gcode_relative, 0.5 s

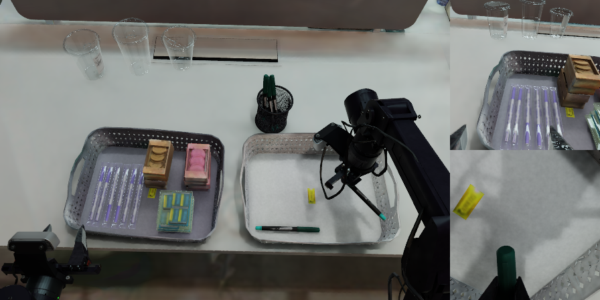R 387 -264 94, -1 0 -100, 63 -78 -1, 10. L 230 303 160, 97 0 -25, 1 -100 6, 61. Camera 16 5 870, 49 0 -87, 3 -100 1

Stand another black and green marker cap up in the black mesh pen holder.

T1 G91 G1 X65.3 Y38.0 Z48.8 A7.8 B-16.9 C-8.8 S3.9
T2 G91 G1 X0.0 Y0.0 Z0.0 A0.0 B0.0 C0.0 S62.4
